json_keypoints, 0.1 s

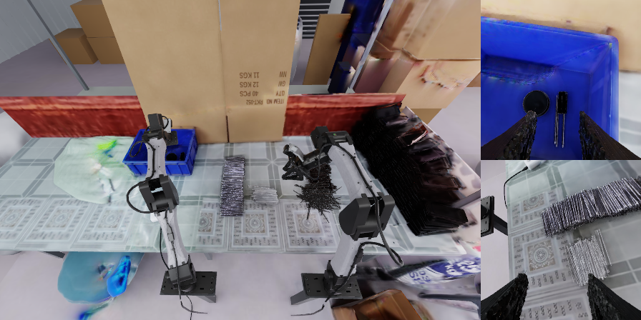R 350 -107 251, -1 74 -68, 94 -23 -26, 55. L 604 440 199, 70 11 -71, 16 -99 1, 40. Camera -113 57 877, 65 2 -76, 2 -100 -2
{"right": {"points": [351.1, -195.5, 332.1, 315.2, -98.6, 260.4, 385.7, -115.8, 241.1]}, "left": {"points": [519.7, 426.9, 283.4, 608.4, 410.2, 198.9, 599.2, 469.0, 198.5]}}

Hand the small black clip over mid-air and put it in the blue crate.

{"right": {"points": [352.2, -195.4, 330.0, 315.3, -98.4, 258.8, 386.8, -115.8, 238.8]}, "left": {"points": [520.9, 427.2, 282.6, 610.3, 409.6, 198.9, 601.1, 469.4, 198.3]}}
